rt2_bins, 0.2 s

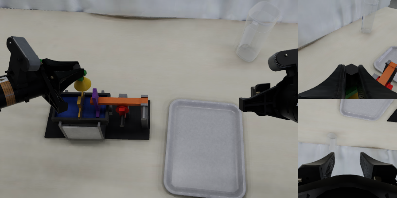R 302 -245 256, 66 13 -74, -19 98 0, 49. L 346 141 217, 62 -71 -33, -75 -66 1, 14. Camera -15 -45 743, 50 4 -86, 8 -100 0

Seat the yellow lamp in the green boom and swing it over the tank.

0 128 128 128 128 128 128 129 121 130 129 127 129 127 255
